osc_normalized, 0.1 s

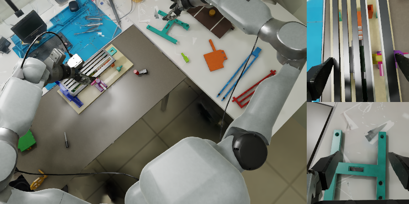R 649 -404 87, 46 30 -83, 48 -88 -5, 71. L 585 50 103, 11 -48 -87, -98 -21 0, 84. Camera 98 34 1074, 22 -14 -96, -55 -84 0

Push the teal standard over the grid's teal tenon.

[0.026, -0.044, -0.023, -0.029, 0.031, -0.042, -0.40, 0.000, 0.000, 0.000, 0.000, 0.000, 0.000, 0.13]
